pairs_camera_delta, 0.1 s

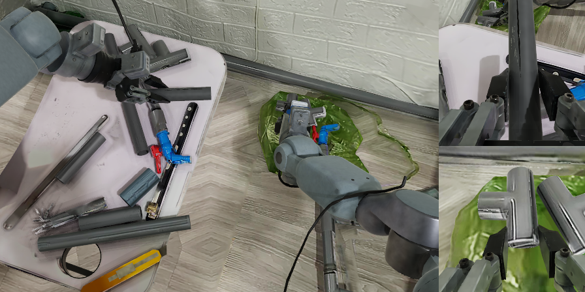R 198 -81 1300, 9 -35 93, 99 12 -5, 29. L -112 -107 969, 68 22 70, 5 94 -35, 28. Camera 1196, 0 -39 -92

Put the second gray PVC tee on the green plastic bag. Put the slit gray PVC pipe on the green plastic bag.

R: position x=+0 y=+3 z=+4 rotation rx=+0.1 ry=+0.1 rz=-0.1 grip=-29 | L: position x=+0 y=+0 z=+0 rotation rx=-0.1 ry=-0.1 rz=+0.0 grip=-28
